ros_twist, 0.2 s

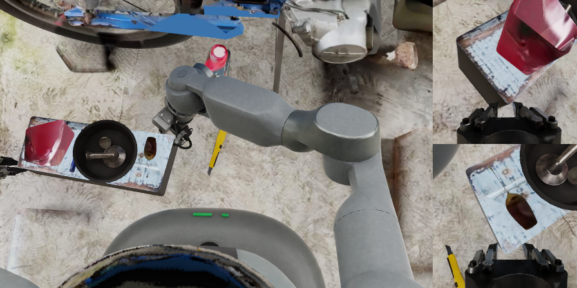R 395 135 99, -13 22 -97, 59 80 10, 42. L 290 522 96, 13 -47 -87, -71 -66 25, 24. Camera 115 -12 1264, 23 2 -97, 7 -100 0

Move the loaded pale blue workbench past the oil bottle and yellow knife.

right_twist: {linear: {x: 0.008, y: -0.023, z: -0.014}, angular: {x: -0.04, y: 0.00, z: -0.01}}
right_gripper: {position: 0.037}
left_twist: {linear: {x: -0.005, y: 0.008, z: -0.005}, angular: {x: 0.00, y: 0.00, z: 0.00}}
left_gripper: {position: 0.018}
